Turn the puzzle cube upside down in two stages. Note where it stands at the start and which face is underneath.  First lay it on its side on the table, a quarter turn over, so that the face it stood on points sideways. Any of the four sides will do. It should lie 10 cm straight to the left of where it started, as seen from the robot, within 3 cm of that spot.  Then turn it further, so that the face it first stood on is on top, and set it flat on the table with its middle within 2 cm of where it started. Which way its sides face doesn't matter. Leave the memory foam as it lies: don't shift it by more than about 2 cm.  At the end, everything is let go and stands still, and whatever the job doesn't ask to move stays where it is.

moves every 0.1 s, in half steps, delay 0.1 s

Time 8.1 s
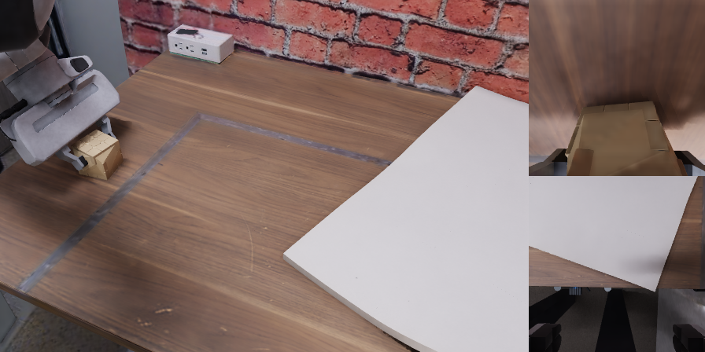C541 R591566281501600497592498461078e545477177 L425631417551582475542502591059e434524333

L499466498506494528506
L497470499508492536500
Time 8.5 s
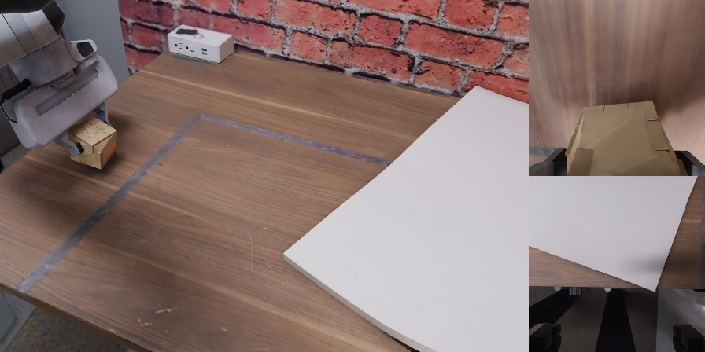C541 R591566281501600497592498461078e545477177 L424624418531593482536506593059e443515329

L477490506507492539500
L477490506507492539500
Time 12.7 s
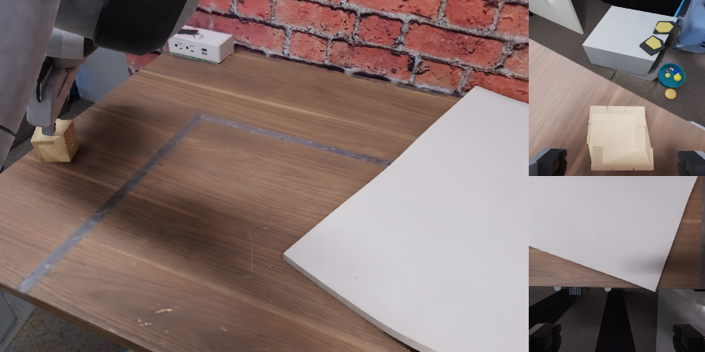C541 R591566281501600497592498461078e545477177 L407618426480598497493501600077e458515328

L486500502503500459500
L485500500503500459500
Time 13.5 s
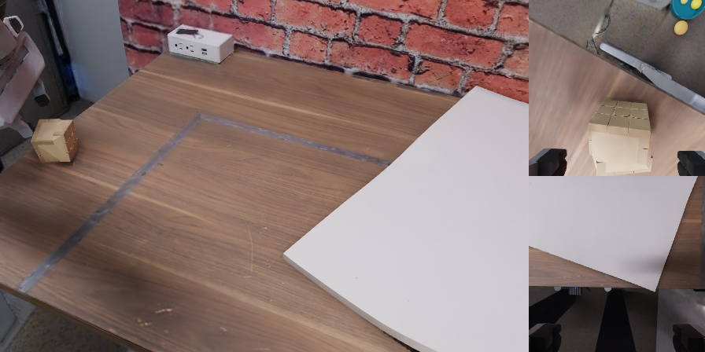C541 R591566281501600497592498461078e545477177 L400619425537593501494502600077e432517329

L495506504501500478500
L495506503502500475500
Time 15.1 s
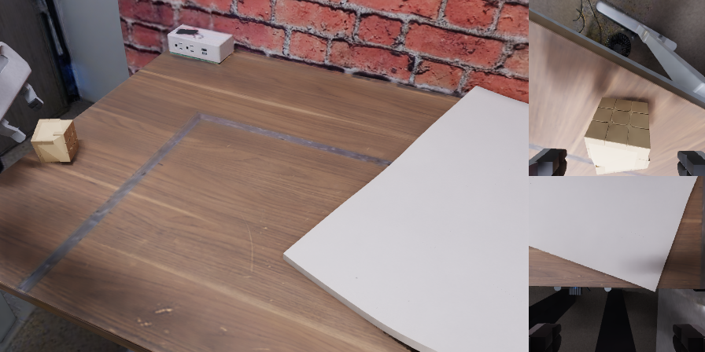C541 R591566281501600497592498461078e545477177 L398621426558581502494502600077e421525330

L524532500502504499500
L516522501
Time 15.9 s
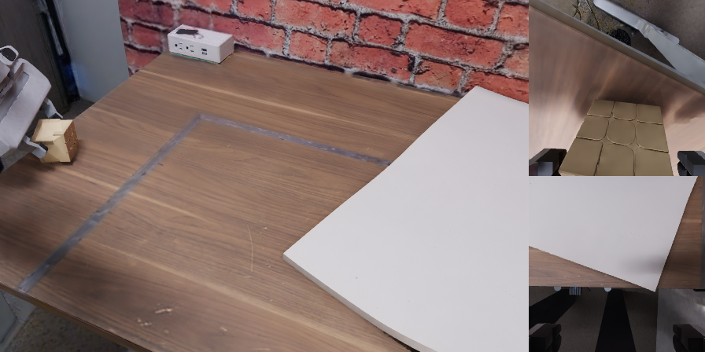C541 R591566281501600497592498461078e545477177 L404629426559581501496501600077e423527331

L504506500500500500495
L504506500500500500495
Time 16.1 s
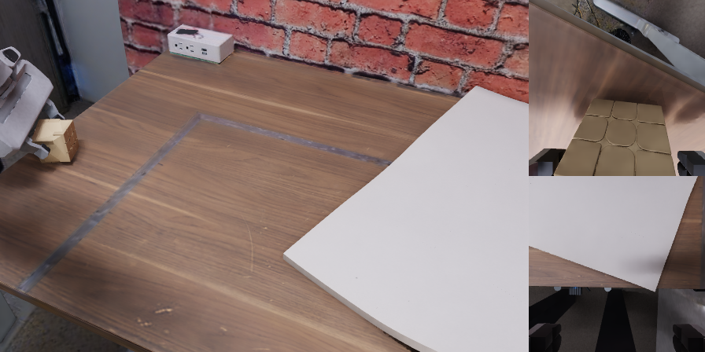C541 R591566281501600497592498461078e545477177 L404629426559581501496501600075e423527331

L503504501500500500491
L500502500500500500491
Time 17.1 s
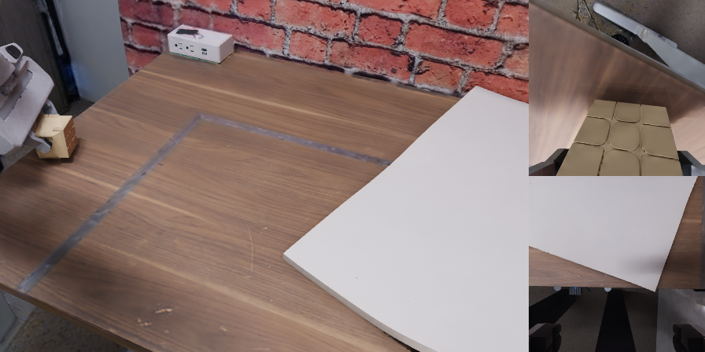C541 R591566281501600497592498461078e545477177 L405626426551586502496501600058e427523331

L515480489496500539500
L518486487497500541500
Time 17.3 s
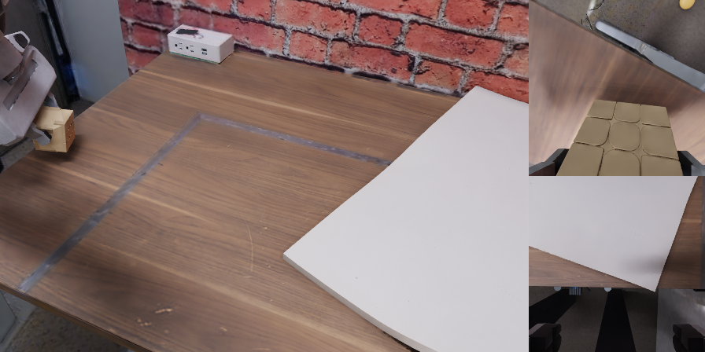C541 R591566281501600497592498461078e545477177 L406624426538592501496501600058e433518330

L520490486497500541500
L522490486499500540500
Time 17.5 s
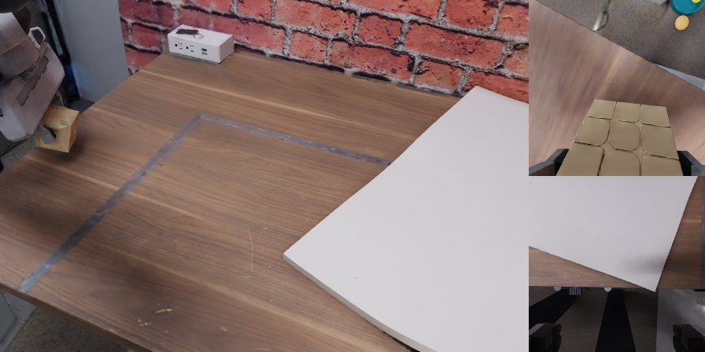C541 R591566281501600497592498461078e545477177 L408622425524597500496501600058e440515329

L524494485499500540500
L523496483499498540500
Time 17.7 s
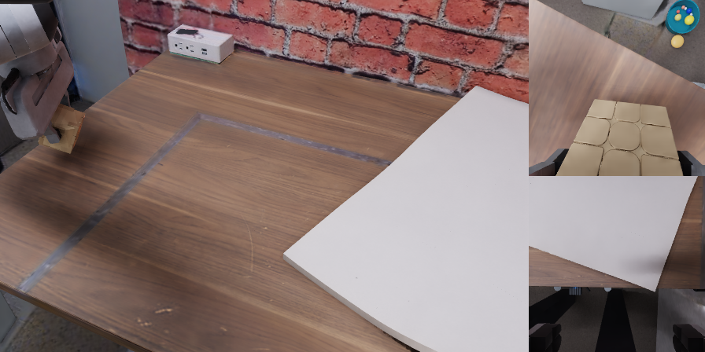C541 R591566281501600497592498461078e545477177 L411622424509600500496501600058e447513328

L525498482497498541500
L526498484497500541500
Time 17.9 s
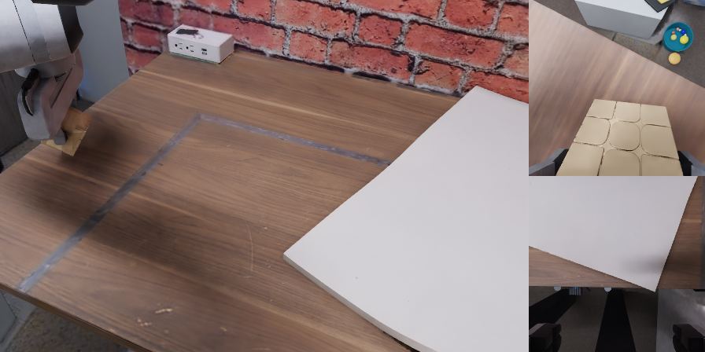C541 R591566281501600497592498461078e545477177 L414622422495600499495501600058e455512326

L523498487497500541500
L520502486497498541500
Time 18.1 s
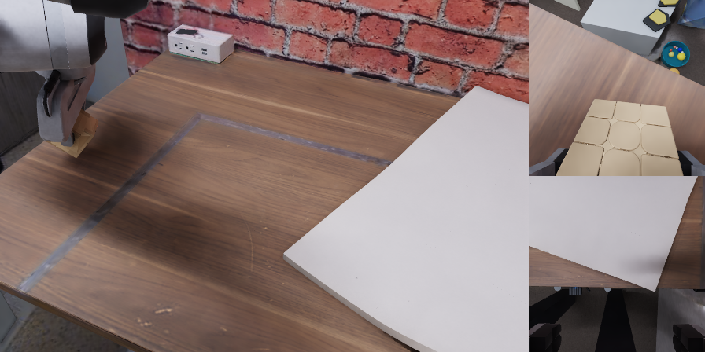C541 R591566281501600497592498461078e545477177 L417622421480598498495501600058e463513325

L520504486499498540500
L520506486499500540500
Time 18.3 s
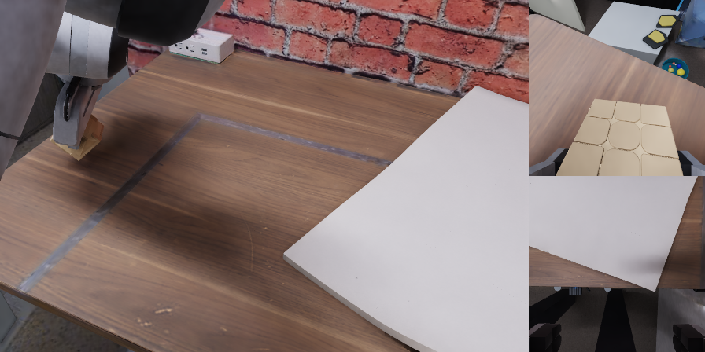C541 R591566281501600497592498461078e545477177 L419622420466594497494501600058e471515324

L518510487499500542500
L516512491498500543500
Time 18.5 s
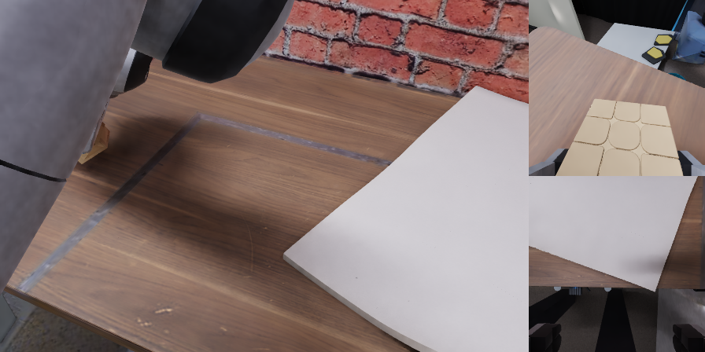C541 R591566281501600497592498461078e545477177 L422624418452588497494501600058e479519322

L514514492497500541500
L511514495499498536500
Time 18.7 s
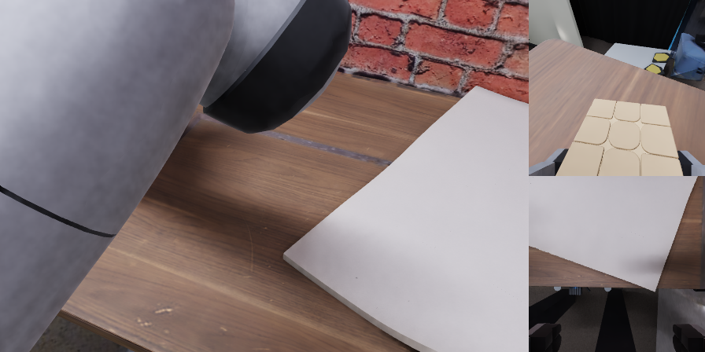C541 R591566281501600497592498461078e545477177 L424626417440580496495501600058e486525321

L504508498500498524500
L502506499498500521500
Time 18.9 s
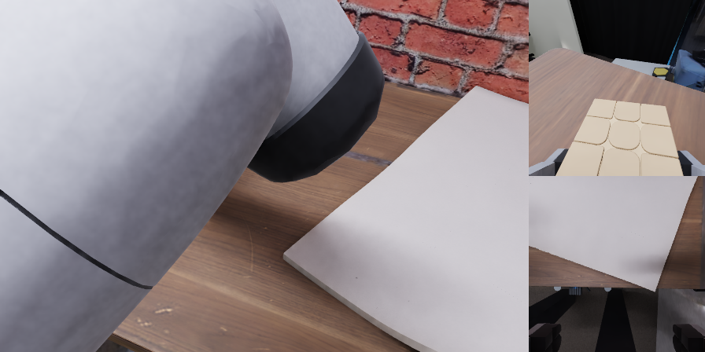C541 R591566281501600497592498461078e545477177 L425627417432573496494500600058e490530320

L499504498498500519500
L504508498498500521500
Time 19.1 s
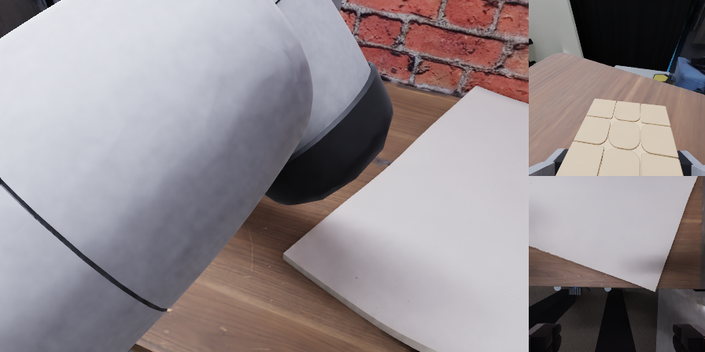C541 R591566281501600497592498461078e545477177 L425628417428569495494501600058e492534319

L504508498499500518500
L500506500500498515500
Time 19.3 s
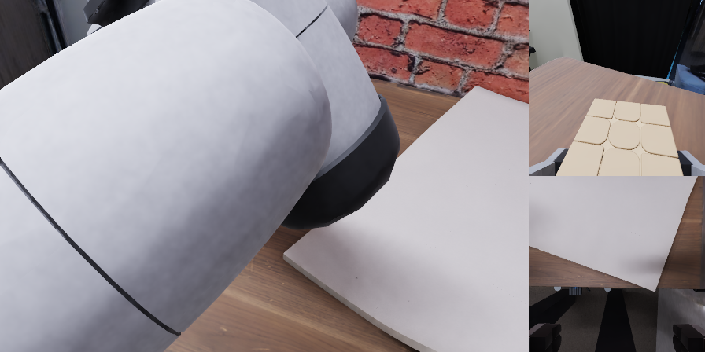C541 R591566281501600497592498461078e545477177 L426629416423564495494501600058e494538319

L498508501500498515500
L498506501499500512500
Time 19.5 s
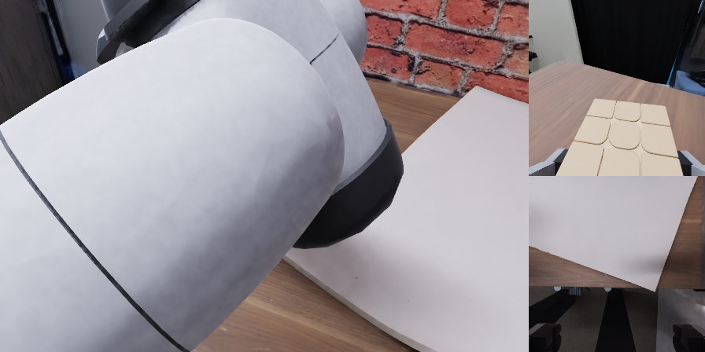C541 R591566281501600497592498461078e545477177 L425630416420560495493500600058e496541319

hold
L497496499
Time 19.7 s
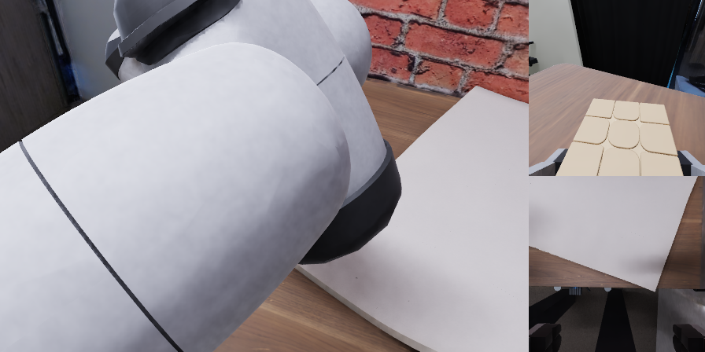C541 R591566281501600497592498461078e545477177 L426631416419558495494500600058e496542319

L496496500
hold
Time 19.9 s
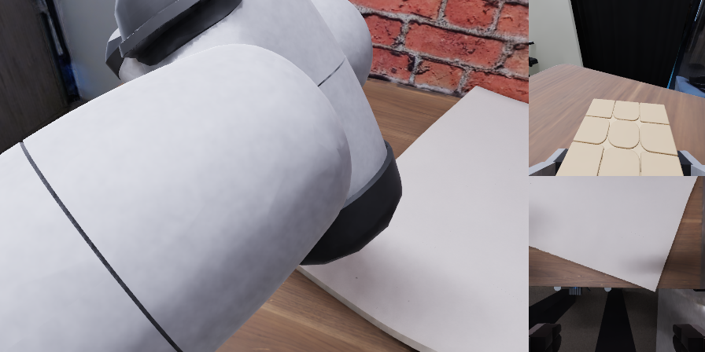C541 R591566281501600497592498461078e545477177 L425631417419558495494500600058e496542319

hold
hold
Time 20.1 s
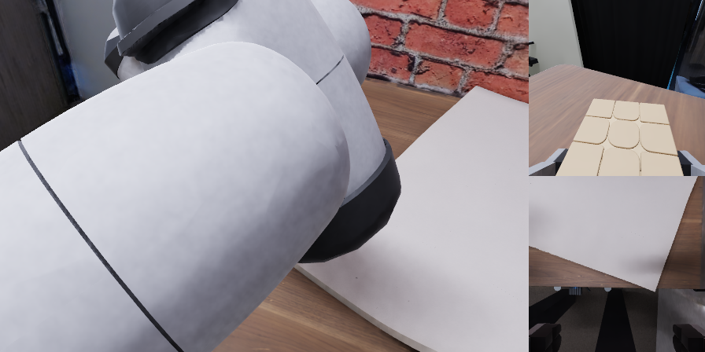C541 R591566281501600497592498461078e545477177 L425630417419558495494500600058e496542319

L502500499500500500520
L502500499500500500520
L511492499500500500514
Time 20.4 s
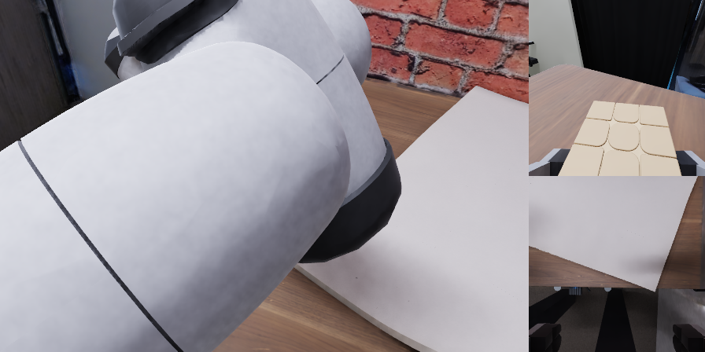C541 R591566281501600497592498461078e545477177 L426630417419558495494500600078e496542318

L518486501
L543466502
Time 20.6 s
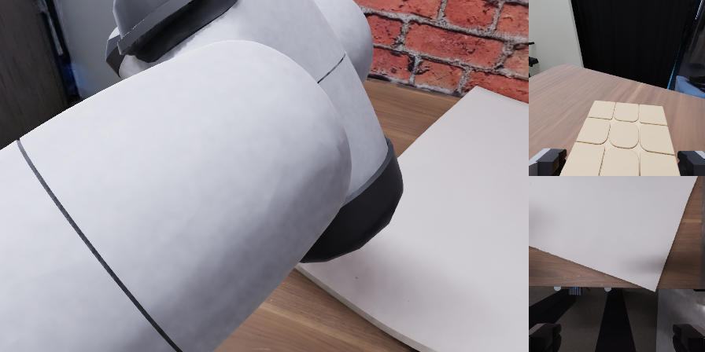C541 R591566281501600497592498461078e545477177 L427629417419558495494501600077e497541318

L558450502
L565432503
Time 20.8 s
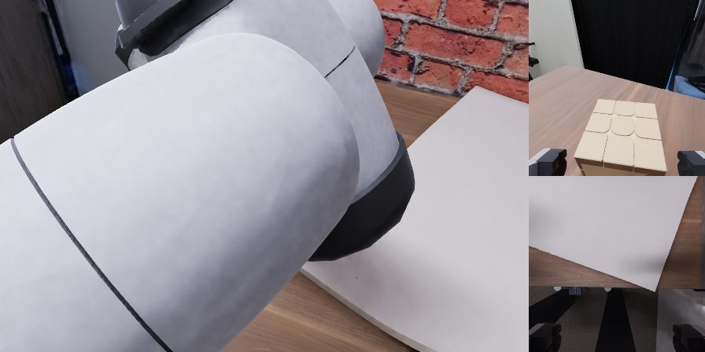C541 R591566281501600497592498461078e545477177 L433624417419559495494501600077e498538316

L556426503
L535442504
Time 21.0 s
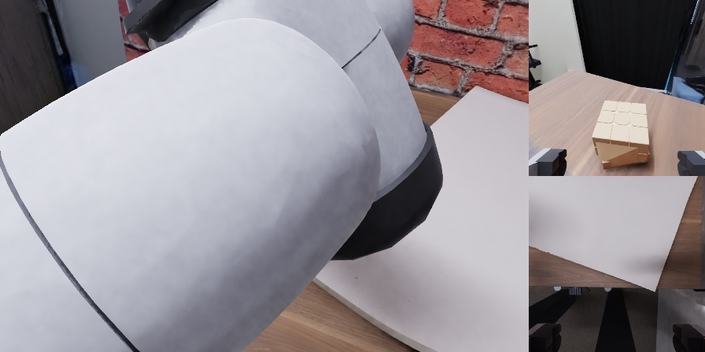C541 R591566281501600497592498461078e545477177 L440616417419558495494500600077e500534313

L521458502
L507484501
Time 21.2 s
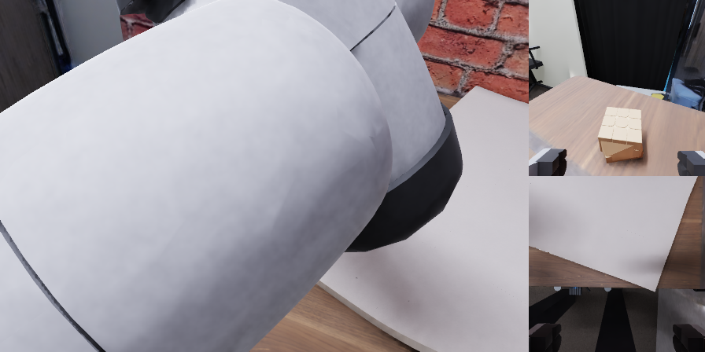C541 R591566281501600497592498461078e545477177 L442611417419558495494500600077e500532311

L503496501
hold
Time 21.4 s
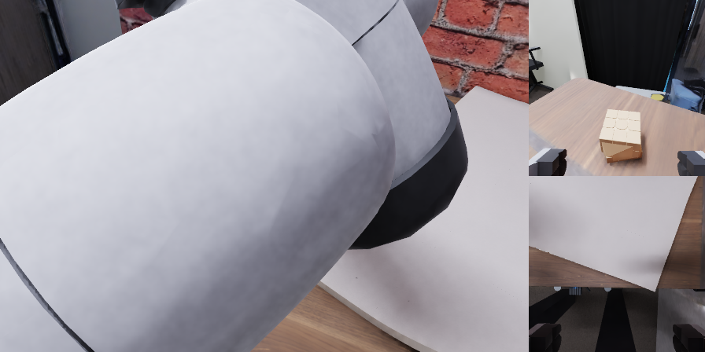C541 R591566281501600497592498461078e545477177 L443610417419558494494501600077e501531311

hold
hold
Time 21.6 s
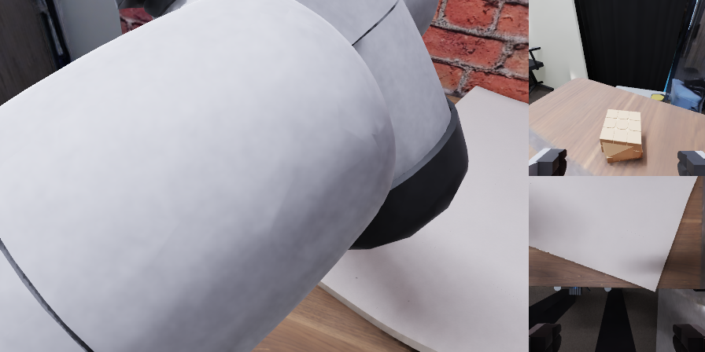C541 R591566281501600497592498461078e545477177 L443611417419558494494501600077e501531311

hold
hold
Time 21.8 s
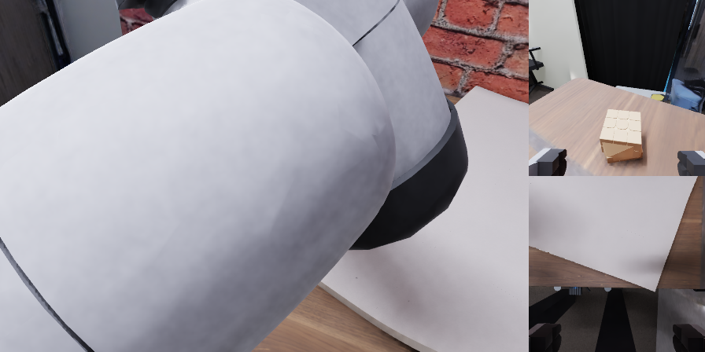C541 R591566281501600497592498461078e545477177 L443611417419558495494501600077e501531311

hold
hold
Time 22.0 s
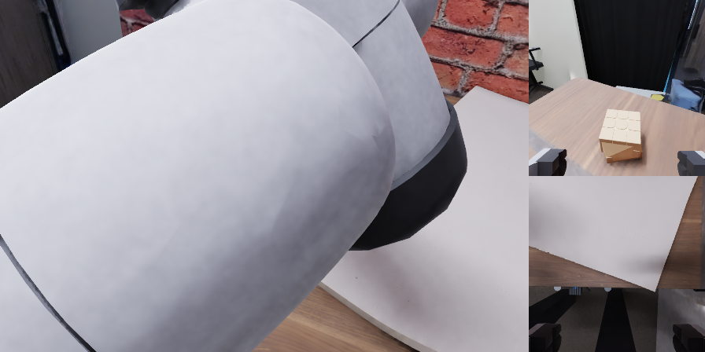C541 R591566281501600497592498461078e545477177 L443611417419558495494501600077e501531311

hold
hold
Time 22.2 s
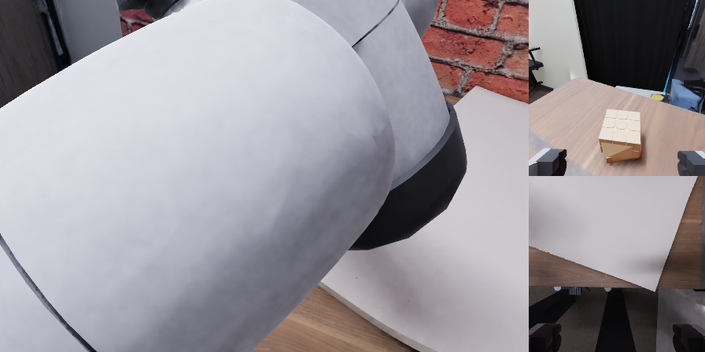C541 R591566281501600497592498461078e545477177 L443611418419558495494500600077e501531311

hold
hold
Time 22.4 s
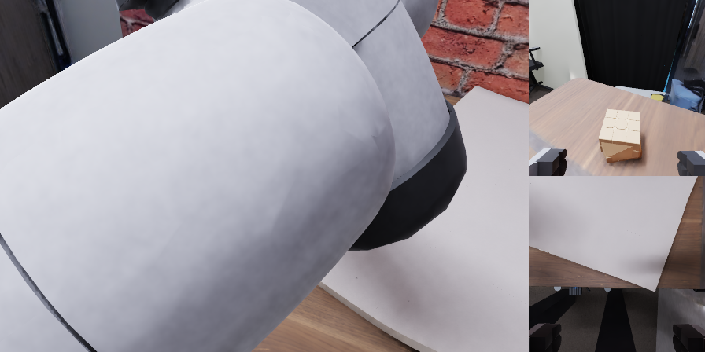C541 R591566281501600497592498461078e545477177 L443611418419558495494500600077e501531311

hold
hold
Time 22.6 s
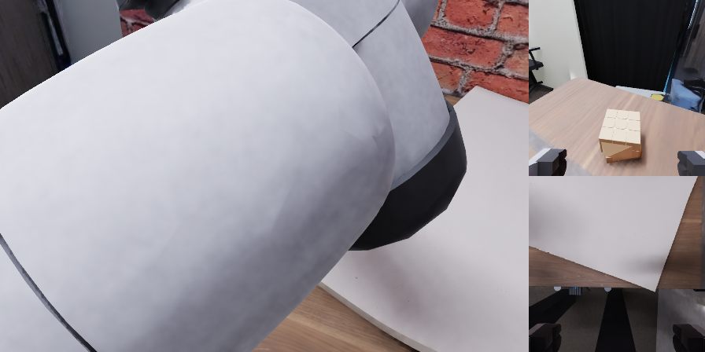C541 R591566281501600497592498461078e545477177 L443611418419558495494500600077e501531311

done
